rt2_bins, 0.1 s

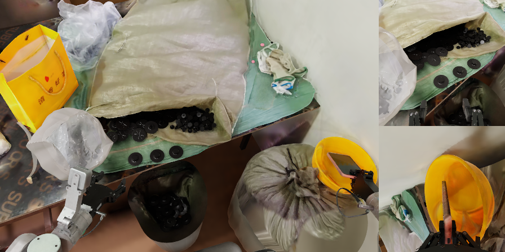R 233 -537 100, 68 -34 -65, -58 29 -76, 10. L 418 160 133, 70 -50 -50, -58 -82 0, 62. Camera 116 19 876, 48 -15 -87, -29 -96 0

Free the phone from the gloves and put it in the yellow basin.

0 128 128 125 128 128 128 255 128 128 128 128 128 128 28
